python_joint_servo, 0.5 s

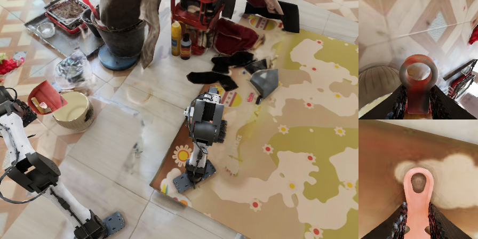R joints -44 97 52 -44 -11 -89, 215 -394 16, 13 13 -98, 70 -71 0, 28. L joints 6 131 133 -58 1 -100, 569 295 194, 56 4 -83, 79 27 55, 30. Camera -185 -43 1027, 42 -24 -88, -50 -87 0
right.servo_j([-0.769, 1.700, 0.905, -0.772, -0.195, -1.555])
right.gripper.move(0.028)
left.servo_j([0.110, 2.278, 2.322, -1.009, 0.025, -1.749])
left.gripper.move(0.030)

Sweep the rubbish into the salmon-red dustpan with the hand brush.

right.gripper.move(0.000)
left.servo_j([0.073, 2.277, 2.351, -1.032, -0.054, -1.732])
left.gripper.move(0.000)
